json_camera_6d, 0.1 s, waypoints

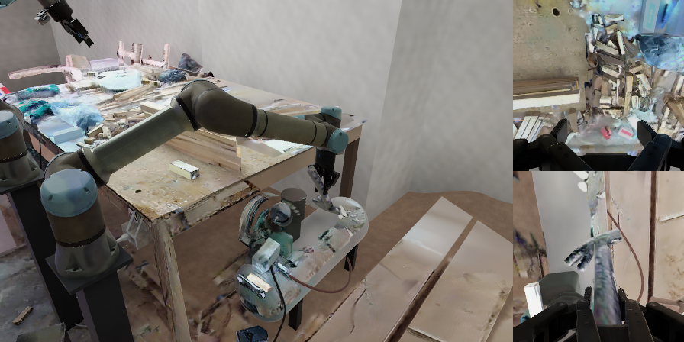R 255 75 1387, -4 94 35, 67 28 -69, 34. L -661 -495 1376, 33 60 73, -71 -35 61, 88. Camera 649, 0 -88 -48
{"right": {"position": [0.255, 0.075, 1.387], "rotation": [0.742, -0.209, 0.637, 0.669, 0.284, -0.687], "gripper": 0.034}, "left": {"position": [-0.661, -0.495, 1.376], "rotation": [-0.619, 0.722, -0.308, -0.710, -0.349, 0.611], "gripper": 0.088}}

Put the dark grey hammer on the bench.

{"right": {"position": [0.263, 0.031, 1.307], "rotation": [0.744, -0.219, 0.632, 0.668, 0.285, -0.688], "gripper": 0.000}, "left": {"position": [-0.661, -0.495, 1.376], "rotation": [-0.619, 0.722, -0.308, -0.711, -0.349, 0.611], "gripper": 0.088}}
